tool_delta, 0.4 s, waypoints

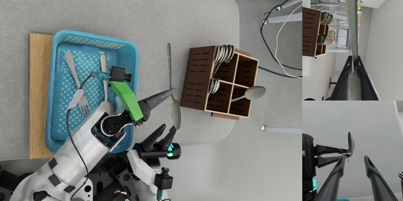R 317 503 -94, 12 -69 71, 99 8 -9, 30. L 301 483 -7, 90 -7 44, -13 -99 10, 7. Camera 716, 48 88 -5, 88 -48 0

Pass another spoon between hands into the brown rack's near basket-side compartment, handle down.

R500498544505501496501 L500500500500500500493
